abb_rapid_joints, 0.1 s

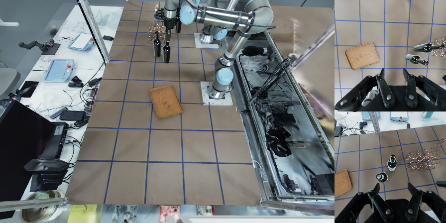R joints 119 -101 108 -117 -104 33, 399 -78 326, 38 -4 -93, -12 -99 0, 88. L joints -98 -84 -93 -90 89 -8, 438 176 364, 5 -3 -100, 2 -100 3, 61. Camera 449 1135 1019, -2 -49 -87, -100 -1 3
T_ROB_R: MoveAbsJ [118.6,-100.5,108.4,-117.3,-103.7,33.4], vmax, fine, tool0;
T_ROB_R: g_MoveTo 87.6;
T_ROB_L: MoveAbsJ [-97.8,-83.6,-92.7,-89.8,89.2,-8.4], vmax, fine, tool0;
T_ROB_L: g_MoveTo 61.1;

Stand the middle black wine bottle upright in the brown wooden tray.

T_ROB_R: MoveAbsJ [103.6,-111.5,113.9,-114.8,-98.3,19.2], vmax, fine, tool0;
T_ROB_R: g_MoveTo 87.2;
T_ROB_L: MoveAbsJ [-111.7,-88.8,-89.9,-85.5,91.5,-19.2], vmax, fine, tool0;
T_ROB_L: g_MoveTo 61.6;
